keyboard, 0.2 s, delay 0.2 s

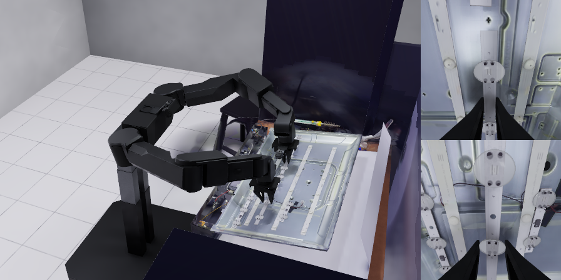R 216 1167 1303, 17 98 -8, 89 -19 -41, 30. L 323 1166 1549, 15 99 -7, -90 16 40, 14. Base. Camera 1279, 0 56 83, 100 0 0

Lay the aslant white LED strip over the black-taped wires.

R> d1 f5 s1 x7 L> d2 f4 x3
